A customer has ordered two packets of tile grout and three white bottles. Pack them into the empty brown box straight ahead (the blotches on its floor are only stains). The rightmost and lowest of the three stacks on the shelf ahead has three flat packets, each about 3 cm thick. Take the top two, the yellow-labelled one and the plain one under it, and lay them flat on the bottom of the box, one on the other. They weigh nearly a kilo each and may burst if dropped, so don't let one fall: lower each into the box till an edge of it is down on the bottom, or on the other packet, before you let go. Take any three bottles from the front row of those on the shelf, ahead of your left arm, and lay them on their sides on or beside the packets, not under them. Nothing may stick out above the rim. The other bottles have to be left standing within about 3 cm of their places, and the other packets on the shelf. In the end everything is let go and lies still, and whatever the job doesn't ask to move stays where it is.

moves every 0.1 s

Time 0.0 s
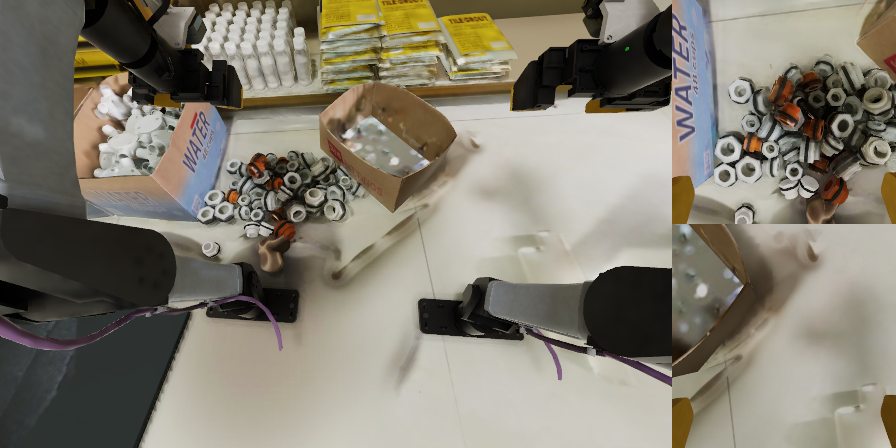C563 R577567332503588548600500494093 L440567345502588548600501494093

R506505513502505506495
R513510525504510511495
R517514537507514517492
R518515542508516520494
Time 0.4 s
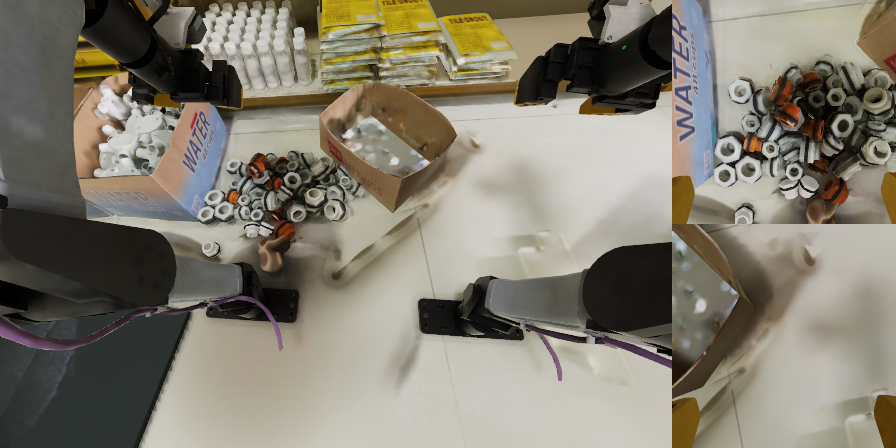C563 R581571338500587549598509484085 L440567345502588548600501494093

R516513544510516521492
R514509545512516521495
R514509544512516521492
R515509544512517522495
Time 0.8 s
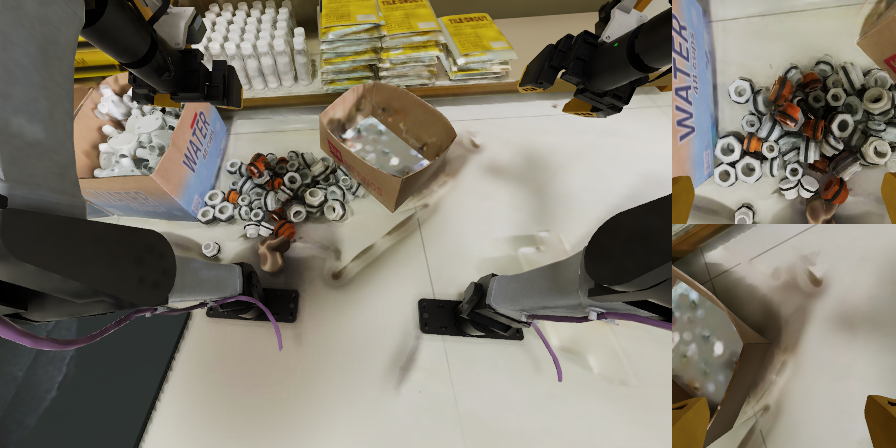C563 R586576350493583555591528469075 L440567345502588548600501494093

R515509543512517522493
R516509543512517522495
R516508543512517522492
R517507543512517522495
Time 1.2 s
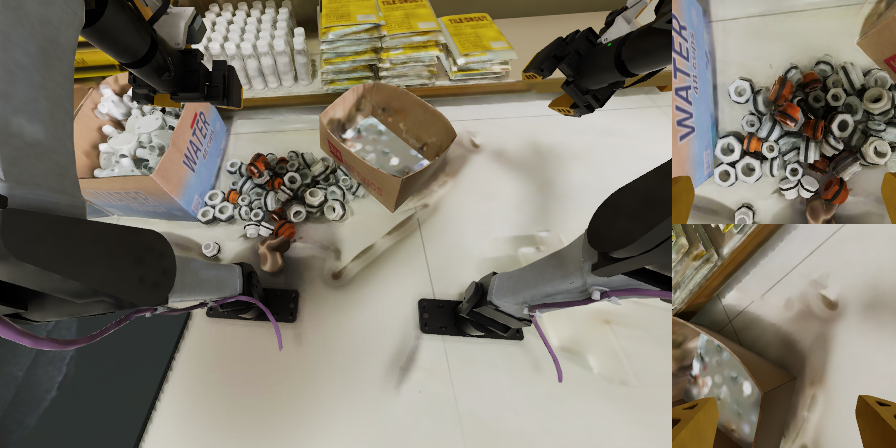C563 R591580361488577563577547457066 L440567345502588548600501494093

R517507543512517522493
R517508542512517522495
R518508543512517522493
R519508543512517522495
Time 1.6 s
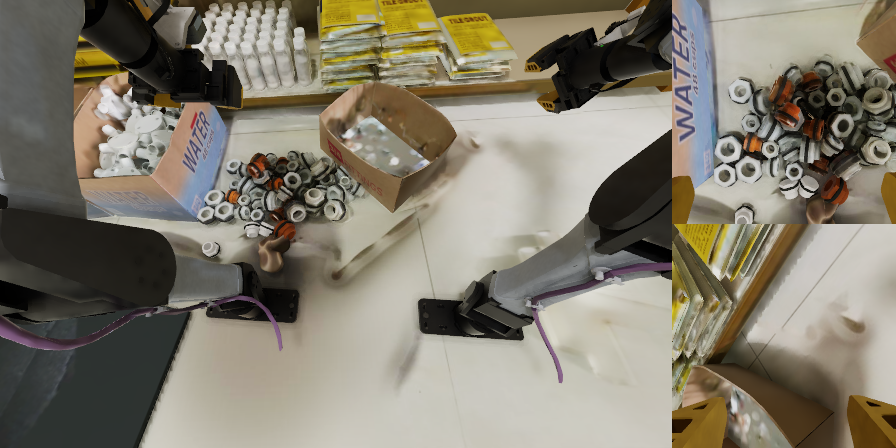C563 R596584373486569571557564449057 L440567345502588548600501494093

R520507543512517521492
R520507543512517521494
R521507543512517521492
R522508543512517521495
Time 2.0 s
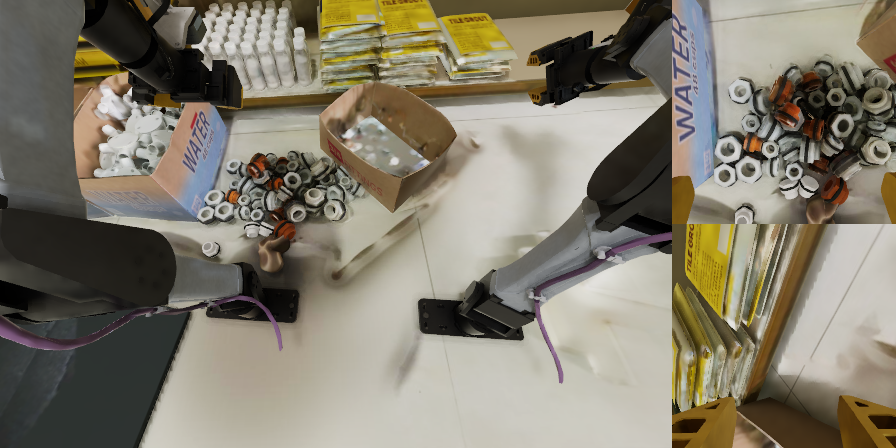C563 R601589385487561578534577445047 L440567345502588548600501494093

R519509545511516520492
R516509547511515518494
R511503540510511514500
R505497539509508509500
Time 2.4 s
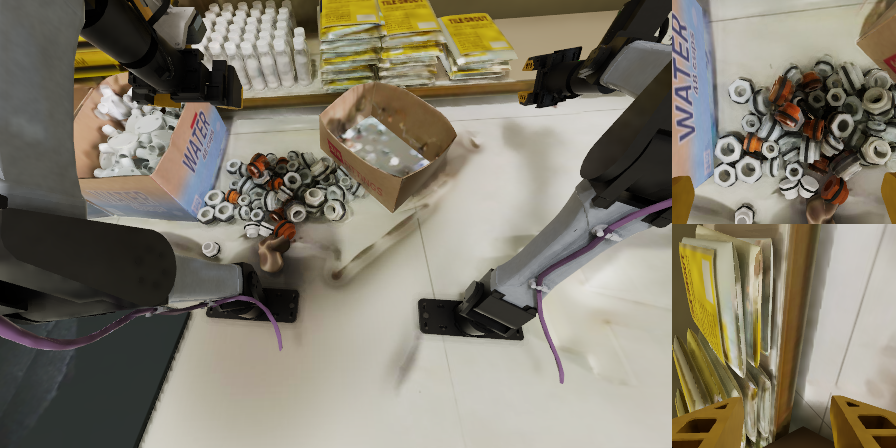C563 R606598395489557582510582444040 L440567345502588548600501494093

R499490537509505504500
R497489536508504501500
R499492527506503500500
R501496522504503499500
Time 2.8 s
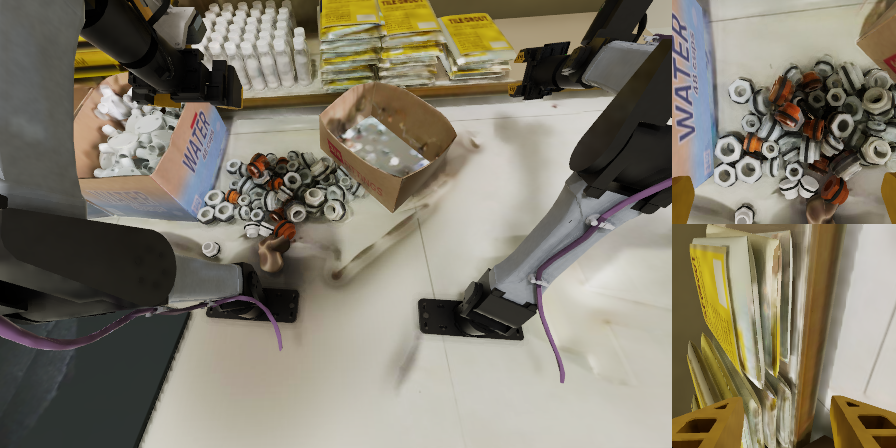C563 R603598403488553584506585447040 L440567345502588548600501494093

R502496519503503499500
R501496520503502498500
R499496519503501498500
R499497517503501498500
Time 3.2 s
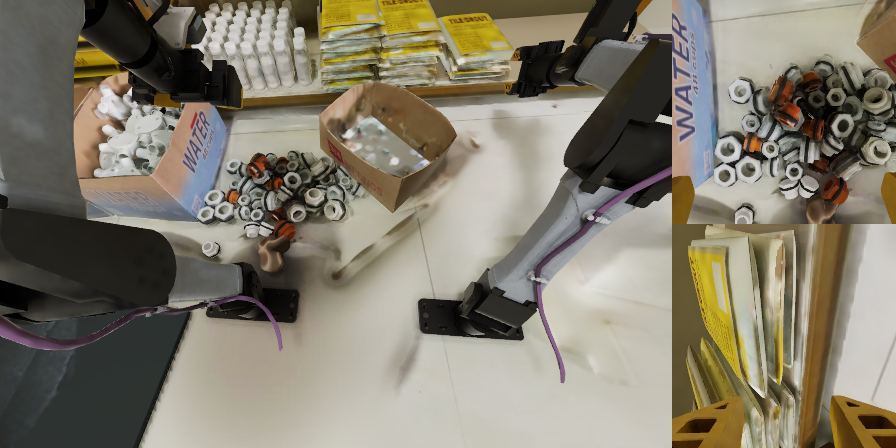C563 R602599406489553584505585447040 L440567345502588548600501494093

R500498516503501498500
R500498516503501498500
R500497517503501498500
R501495514503501498500
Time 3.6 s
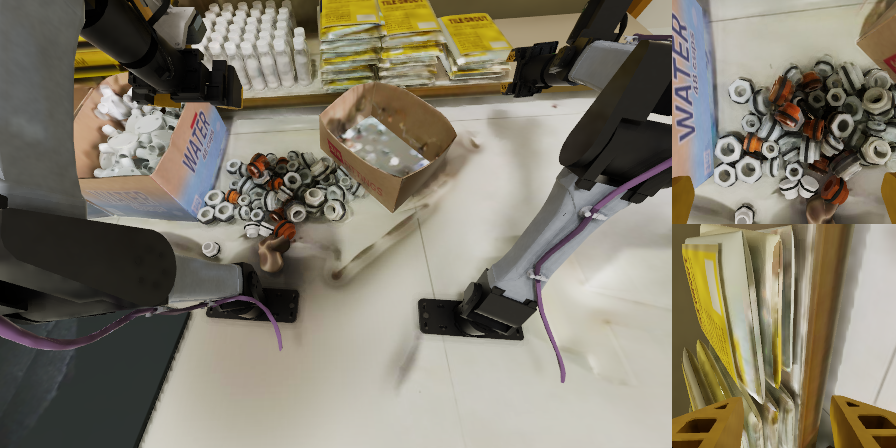C563 R601600409489554583505584446040 L440567345502588548600501494093

R501494512503501498500
R503494509503501498500
R503494509503501498500
R502494509503501498500
R502494509503501498500
R502494509503501498500
R502494509503501498500
R502494509503501498500
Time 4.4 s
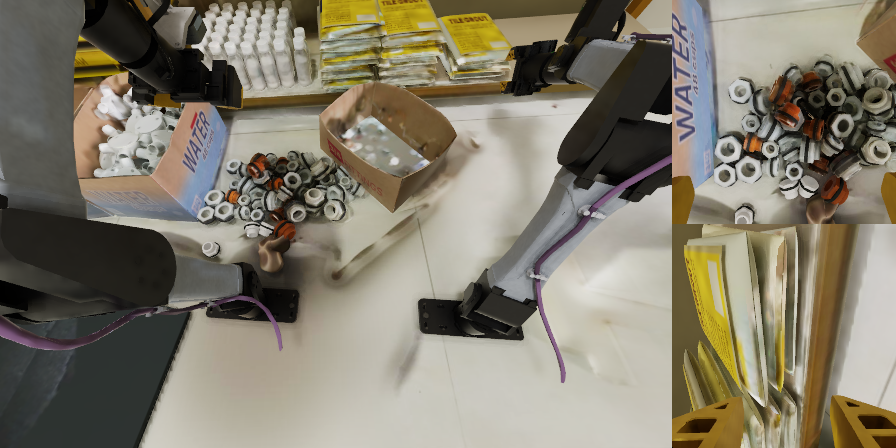C563 R602600409490554584505584446040 L440567345502588548600501494093

R502495508503501498500
R502496506503501498500
R502496506
R502496506
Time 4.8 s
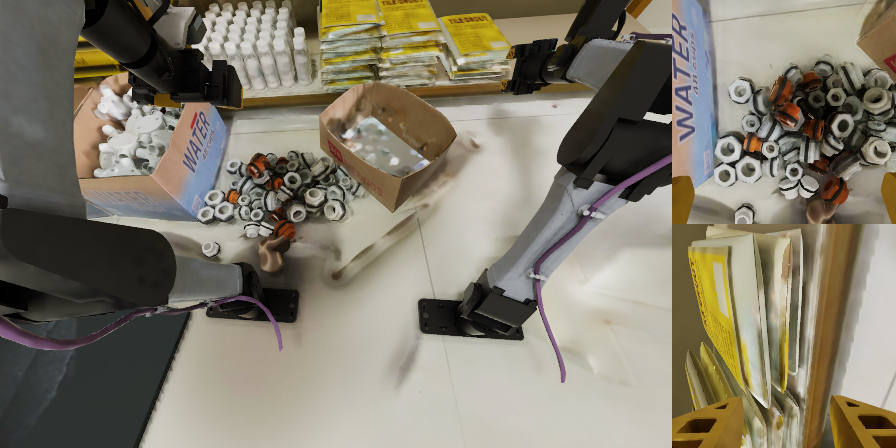C563 R602599410490553584505585447040 L440567345502588548600501494093

R501497505
R501497505
R501497505
R501498505
R501498505
R501498505
R501498505
R501498505
R501498504
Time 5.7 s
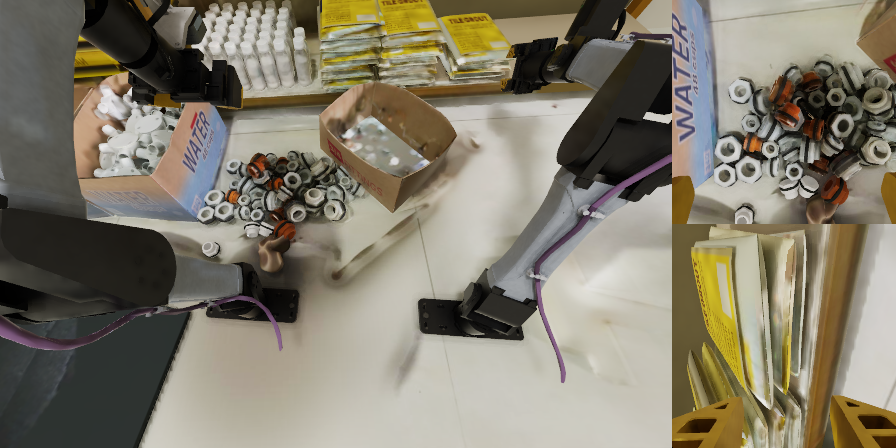C563 R602599410491553585506585448040 L440567345502588548600501494093

R501499504
R501499504
R501499504
R499503514
R496506525502499500500
R494509534
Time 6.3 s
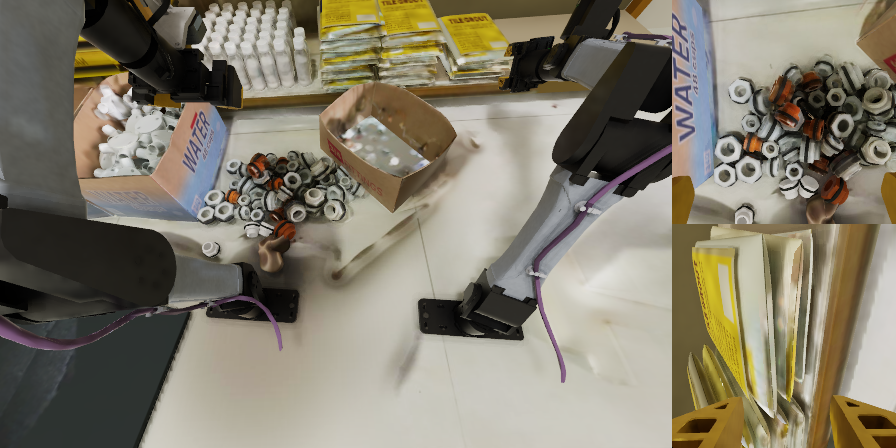C563 R601600415490552585506585448040 L440567345502588548600501494093

R492510536503500500500
R493509535
R495507534503501499500
R498503531504501499500
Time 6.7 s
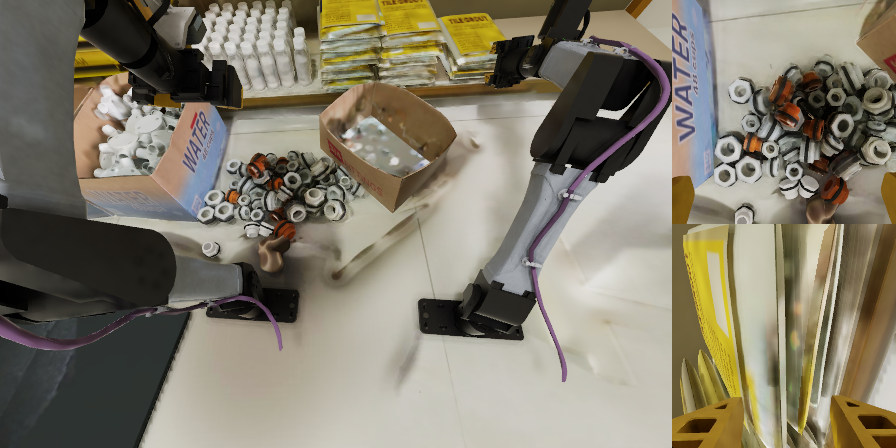C563 R598604426489550586507587450040 L440567345502588548600501494093

R499502526504501499500
R500501522504501500500
R500500521504501500500
R500500518503501500500
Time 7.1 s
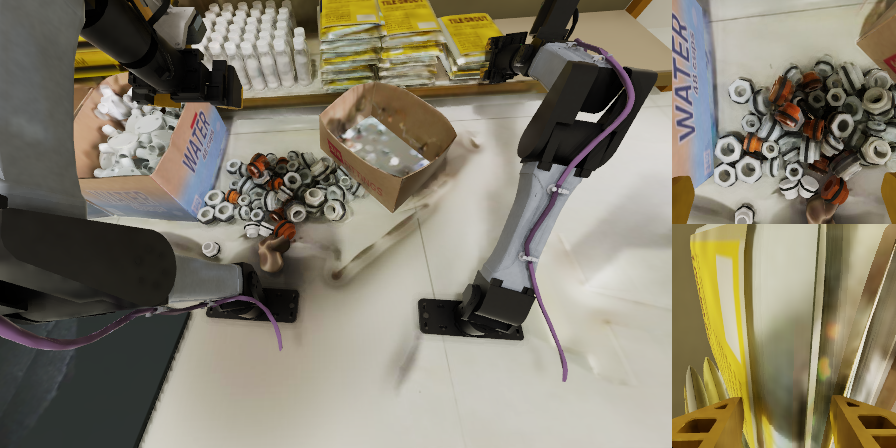C563 R597604433489547588507588454040 L440567345502588548600501494093

R500500514
R500501509501501500460
R500503504500501500460
R500500503501501500474
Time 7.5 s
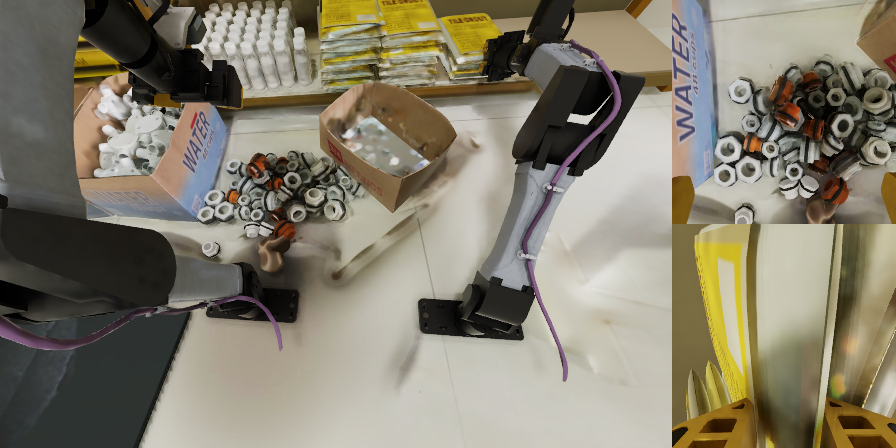C563 R597605435490546588506589454025 L440567345502588548600501494093

R500499503501501500475
R500499503501501500476
R500499503501501500477
R500499503
R502498494
R503497485502501500490
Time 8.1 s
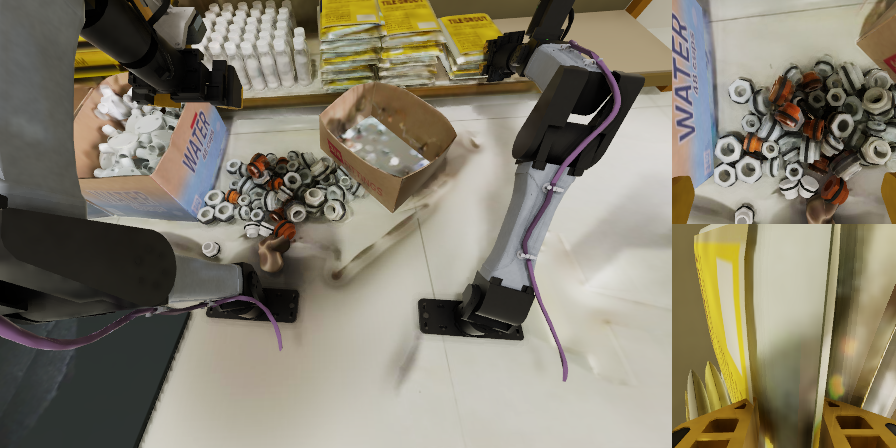C563 R597605435490545589506589455024 L440567345502588548600501494093

R504495470503501500490
R505492457502500500490
R506490453502499500490
R509488454
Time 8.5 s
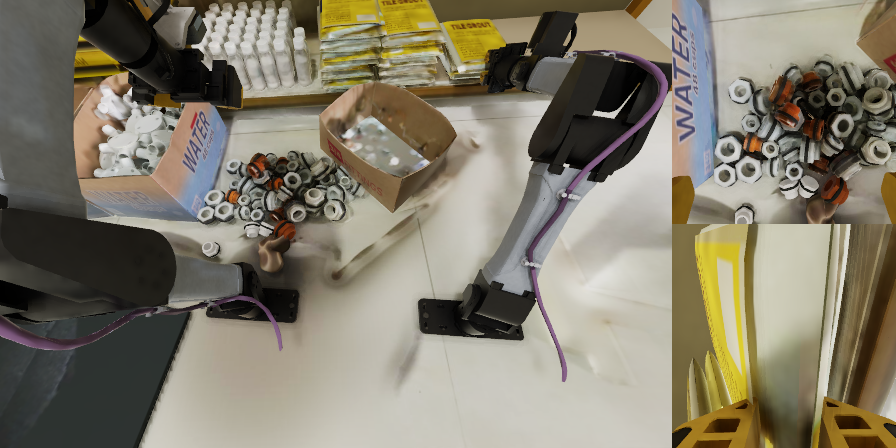C563 R597606425491543590505590457022 L440567345502588548600501494093

R509486463503498499490
R508485470503499499490
R507485480503499499533
R506484486502499498533
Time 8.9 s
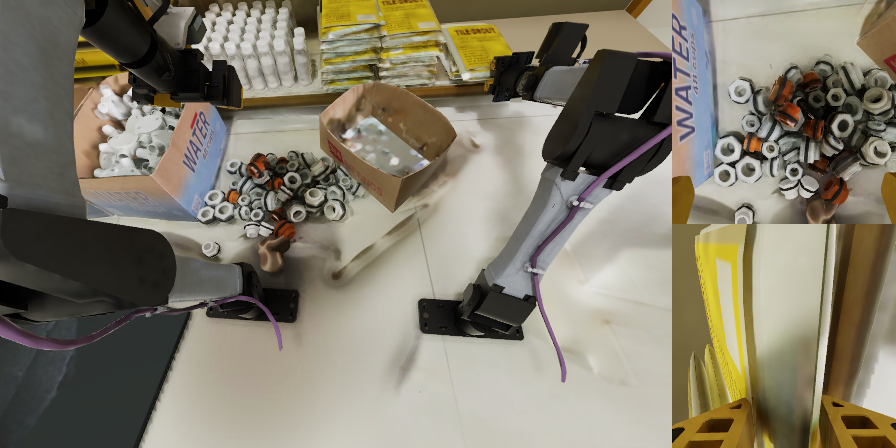C563 R598607418491543590504590458040 L440567345502588548600501494093

R505483489502499498527
R502482491503498498500
R500481492503498498500
R500481492503498498500
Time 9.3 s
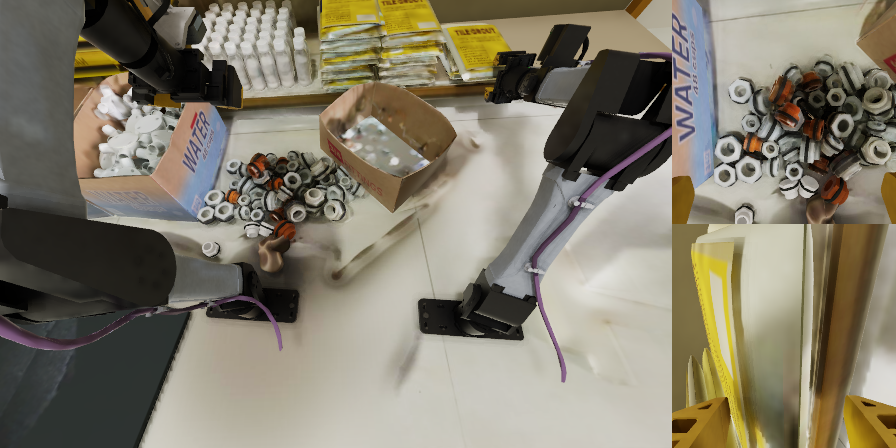C563 R599607418491543590503590457054 L440567345502588548600501494093

R500480492503498498500
R499481499505498498500
R497483507508498499500
R495483513510498499500
R495486519512498499500
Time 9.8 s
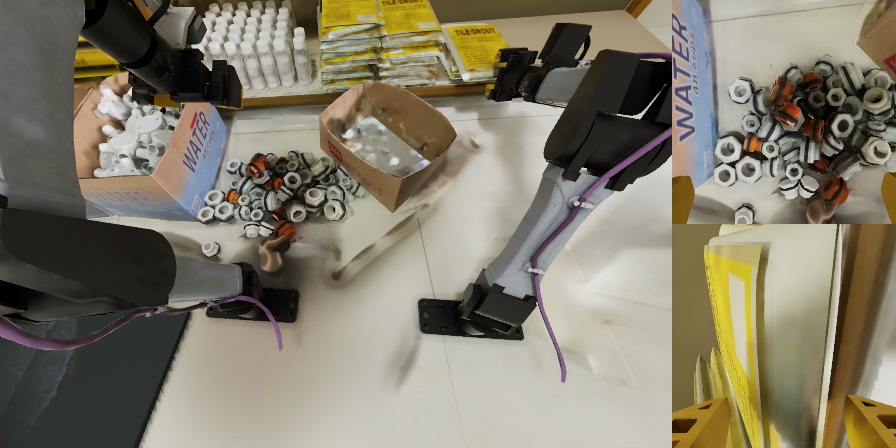C563 R600605419492539592504592461054 L440567345502588548600501494093

R495492523512498500500
R493497525511498500500
R494497518508498500500
R496492515508499500500
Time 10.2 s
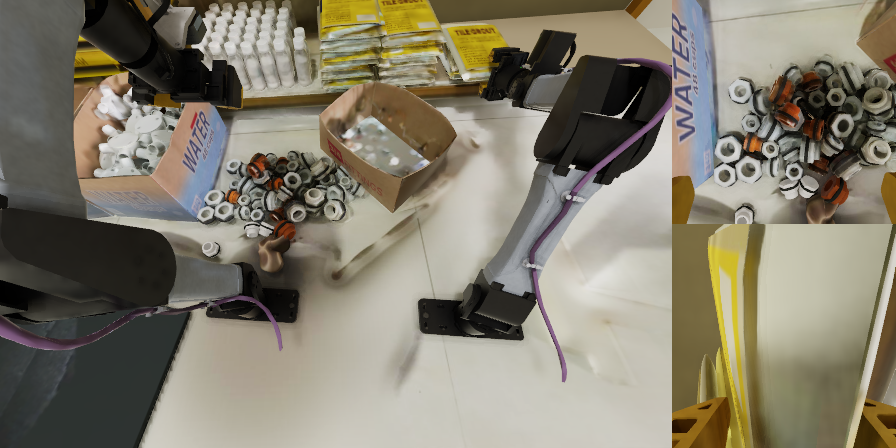C563 R598607424491534594503594466054 L440567345502588548600501494093

R498488513508499500500
R500488511507499499460
R499492508505499499460
R499493505504499499464
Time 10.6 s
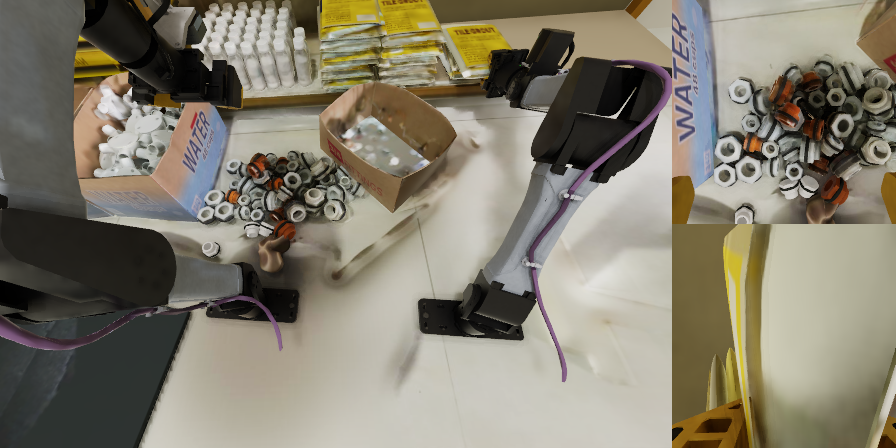C563 R598606426491530595503596471028 L440567345502588548600501494093

R498495504503499500472
R498495504503499500473
R498494504503499500474
R498494504502499500474
R498484504
R498474504
R498475504
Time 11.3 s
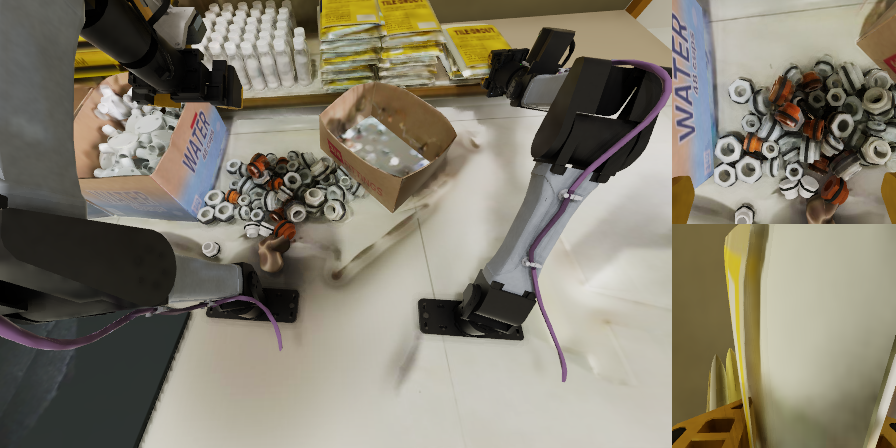C563 R598605426491530595503595470026 L440567345502588548600501494093

R498476503503499499490
R498478503504499499490
R498478503504499499490
R498478503504499499490
R498478503504499499490
R498478503504499499490
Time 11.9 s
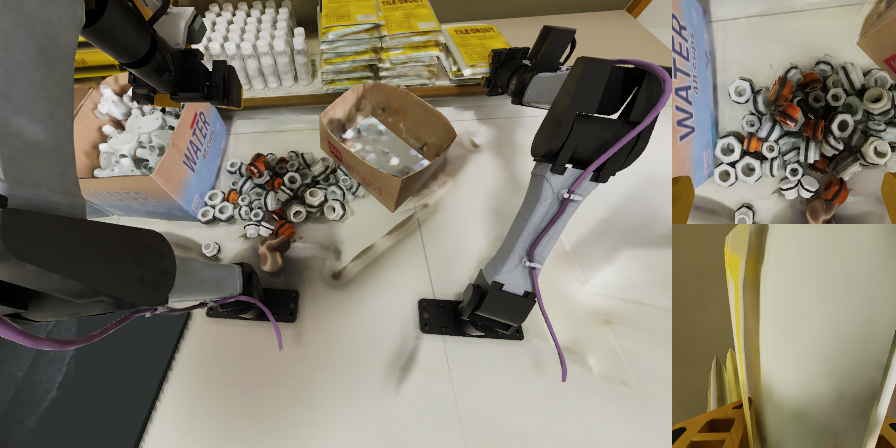C563 R598605427490531595503595469026 L440567345502588548600501494093

R497478503504499499490
R498479502504499499490
R498480502504499499490
R498480502504499499490
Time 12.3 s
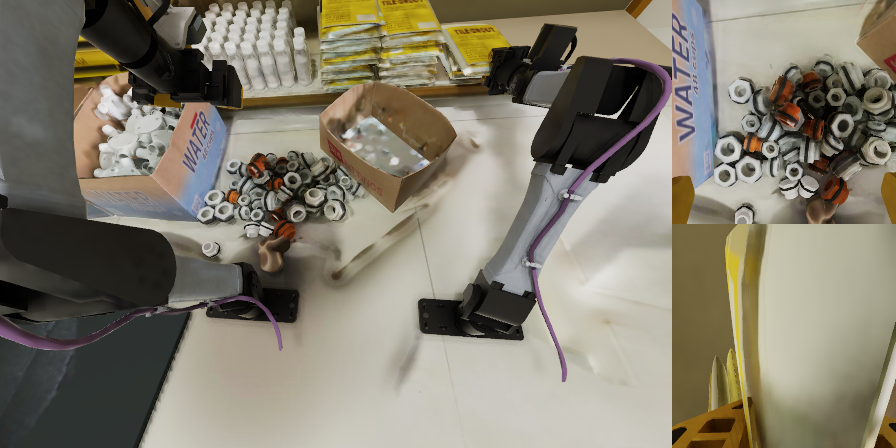C563 R598605427490531594503595469026 L440567345502588548600501494093

R498480502504499499490
R498481502505499499490
R498481502505499499490
R498481502505499499490
R498478501504499499490
R499471500504500499490
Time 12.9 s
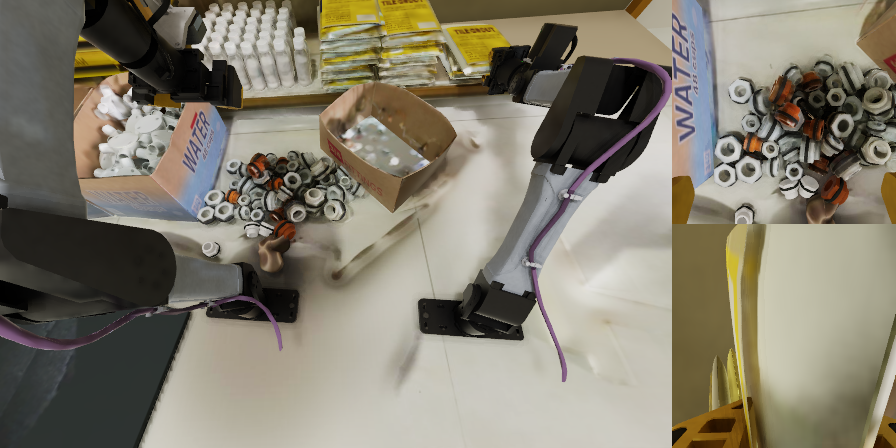C563 R598604427490532594503595469026 L440567345502588548600501494093

R499459497503500498490
R500445492502501498490
R500428486502502497490
R499411477501502497490
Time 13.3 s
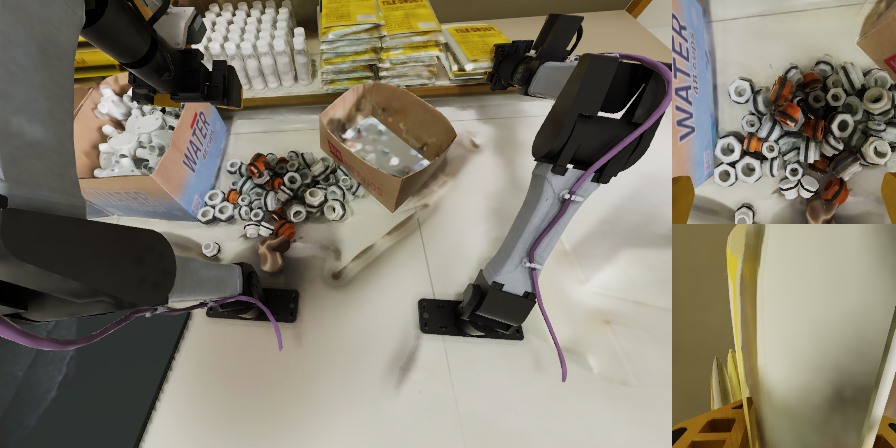C563 R598601426491536593502593464026 L440567345502588548600501494093

R499394469502503496490
R499382461503504495490
R499397468506503495476
R497390463509503494477
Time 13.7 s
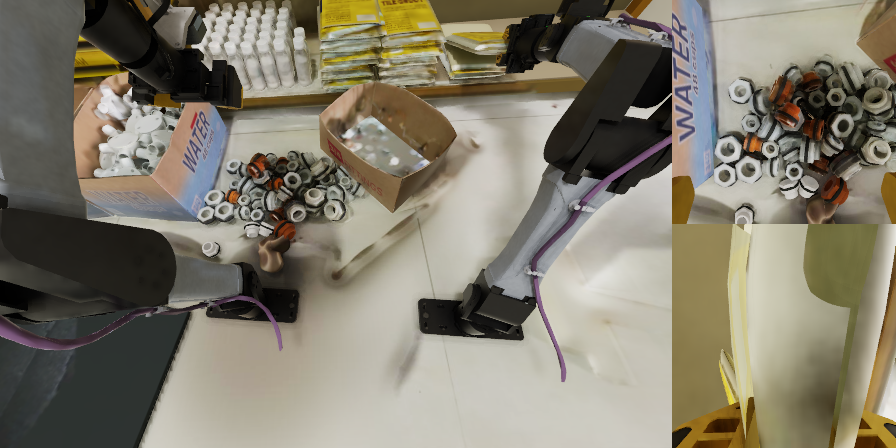C563 R597589417493549587500587451022 L440567345502588548600501494093

R499400474514501493478
R496384465515501492479
R497389473518500492490
R499394480520500492490
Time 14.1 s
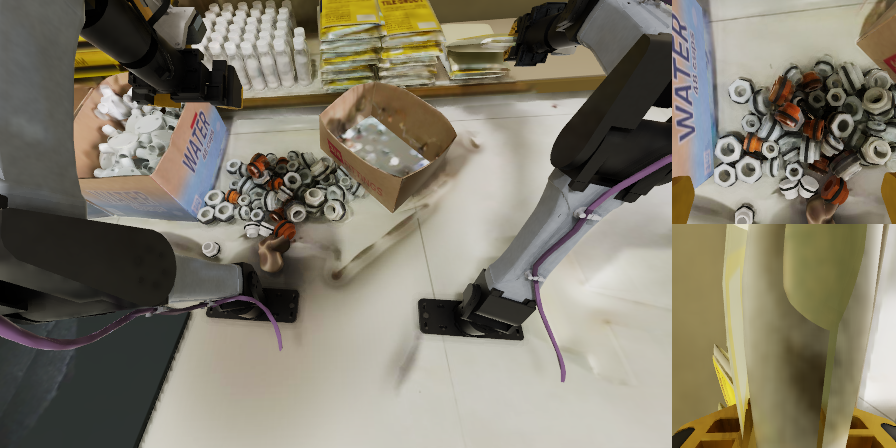C563 R595584410494557582498582443020 L440567345502588548600501494093

R497380470522500491490
R498385477523500490490
R499388480525500490490
R501393488527499490490
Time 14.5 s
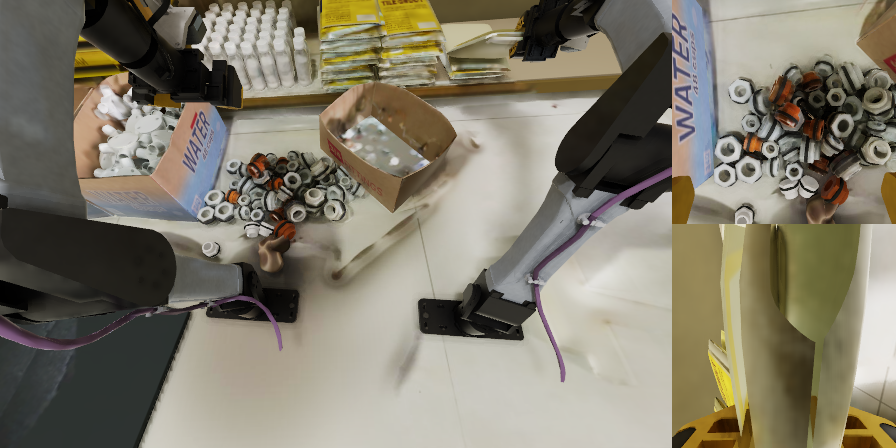C563 R594580404495562578497578438020 L440567345502588548600501494093

R502397495529499490490
R503398498530498490490
R499380479528499489490
R499380479528499489490
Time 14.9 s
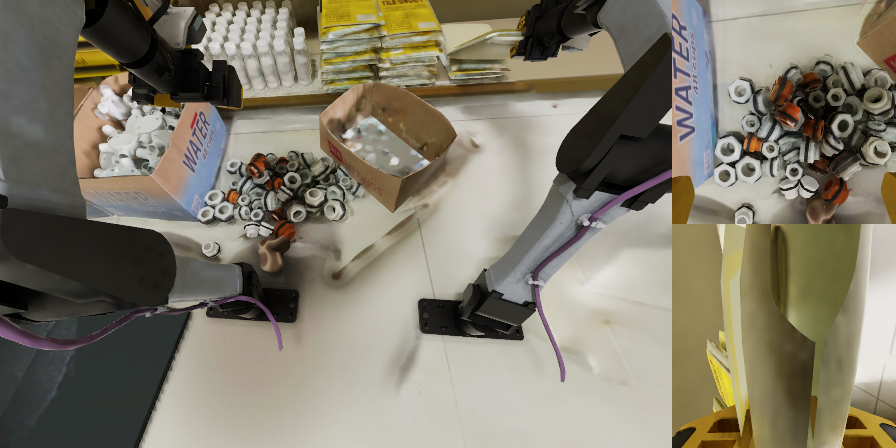C563 R594579402495563577497577437020 L440567345502588548600501494093

R499381481528499489490
R500385488531499488490
R502388496533498488490
R503388499535498488490
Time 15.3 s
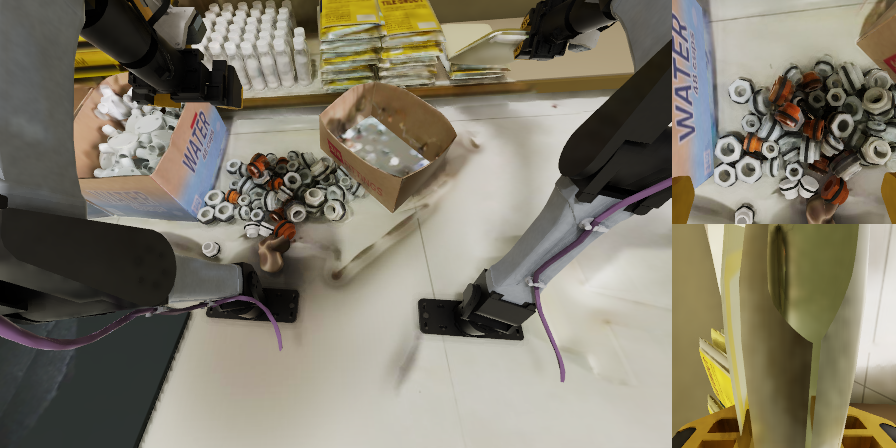C563 R593578399495567575496574433020 L440567345502588548600501494093

R503388500535498488490
R503388500535498488490
R503388500535498488490
R503388500535498488490
R503388500535498488490
R502390500534498488490
R500396501533497488490
R493393485528497488490
